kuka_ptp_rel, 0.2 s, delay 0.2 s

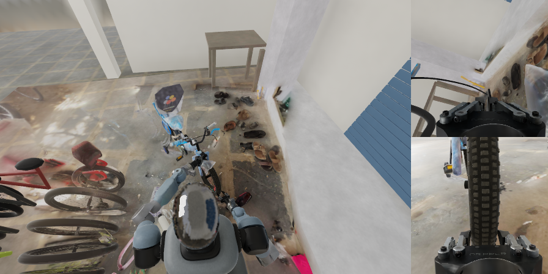R joints -63 70 9 64 17 10 -10, 480 -169 223, 80 36 -47, 39 -92 -5, 46. L joints 22 -69 19 -70 34 -12 6, 679 -74 540, 67 -72 -18, -35 -10 -93, 8. Camera -130 -27 1670, 67 -4 -74, -9 -100 -3

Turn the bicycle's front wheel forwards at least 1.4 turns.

R: PTP_REL {A1 2.99, A2 1.84, A3 -0.63, A4 -5.78, A5 -0.65, A6 1.56, A7 -0.27}
R: GRIP(44.4)
L: PTP_REL {A1 -0.09, A2 0.04, A3 0.05, A4 -0.11, A5 0.09, A6 0.24, A7 0.21}
L: GRIP(0.0)
